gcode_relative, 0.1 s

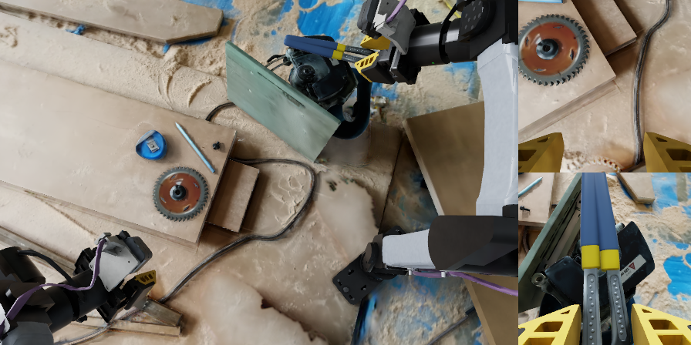R 314 -354 287, 66 29 -69, 56 -81 19, 29. L 283 156 178, 5 -60 -80, -99 -10 1, 48. Camera 149 -9 770, 22 -16 -96, -61 -79 -1

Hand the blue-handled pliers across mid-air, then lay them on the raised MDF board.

T1 G91 G1 X-2.1 Y13.4 Z0.2 A-0.5 B-0.2 C2.1 S18.3
T2 G91 G1 X0.0 Y0.0 Z0.0 A0.0 B0.0 C0.0 S48.3
